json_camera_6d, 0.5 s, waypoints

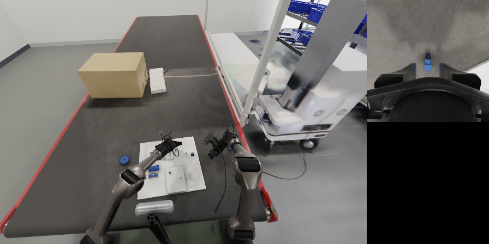R 187 195 1028, -22 56 80, -55 61 -58, 36. L -97 154 1061, -9 15 99, -98 14 -11, 16. Camera 925, -2 -69 -72
{"right": {"position": [0.187, 0.195, 1.028], "rotation": [0.807, 0.566, -0.167, -0.546, 0.609, -0.576], "gripper": 0.036}, "left": {"position": [-0.097, 0.154, 1.061], "rotation": [0.153, 0.980, -0.130, -0.984, 0.139, -0.112], "gripper": 0.016}}

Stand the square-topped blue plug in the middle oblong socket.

{"right": {"position": [0.188, 0.195, 1.028], "rotation": [0.806, 0.567, -0.167, -0.547, 0.607, -0.577], "gripper": 0.036}, "left": {"position": [-0.103, 0.136, 1.062], "rotation": [0.088, 0.995, -0.055, -0.989, 0.080, -0.127], "gripper": 0.000}}
